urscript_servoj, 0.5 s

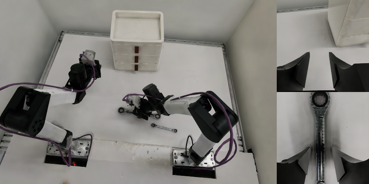R joints 42 99 41 2 -25 -33, 212 -22 18, 6 65 -76, 100 -8 1, 49. L joints -13 86 28 45 -6 0, 409 231 151, 97 -11 -22, -12 -99 0, 41. Camera -123 -25 896, 46 2 -89, 8 -100 2
servoj([0.7372, 1.7250, 0.7112, 0.0294, -0.4346, -0.5844]) # right
rq_move(117) # right
servoj([-0.2185, 1.5002, 0.4973, 0.7814, -0.1002, -0.0077]) # left
rq_move(140) # left

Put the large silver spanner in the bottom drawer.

servoj([0.7400, 1.7375, 0.7110, 0.0272, -0.4274, -0.5796]) # right
rq_move(235) # right
servoj([-0.2185, 1.5002, 0.4973, 0.7814, -0.1002, -0.0088]) # left
rq_move(139) # left
